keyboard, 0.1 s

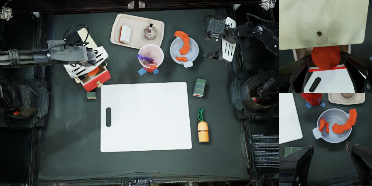R 240 887 395, -57 82 12, 18 -1 98, 61. L -196 945 329, -7 98 16, 84 -3 54, 55. Camera 1053, -1 97 24, 100 1 0

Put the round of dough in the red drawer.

L> f7 x3
